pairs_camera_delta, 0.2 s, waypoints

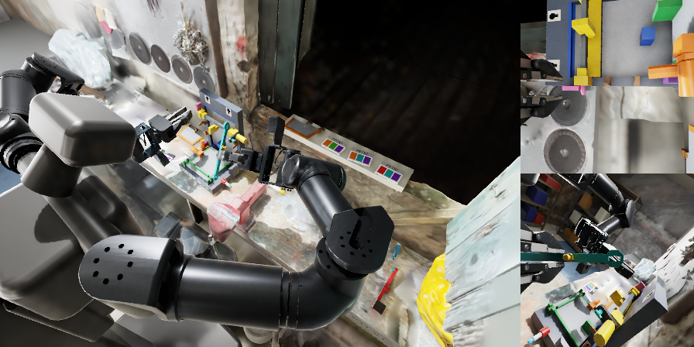R -105 -50 804, -86 -18 48, 47 11 88, 12. L -255 -207 954, 66 -62 43, -75 -50 42, 20. Camera 824, 0 -64 -77

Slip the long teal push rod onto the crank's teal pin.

R: position x=-3 y=+0 z=-3 rotation rx=-0.6 ry=-1.5 rz=+1.5 grip=-12 | L: position x=+0 y=+0 z=+0 rotation rx=+0.1 ry=+0.1 rz=+0.0 grip=+1
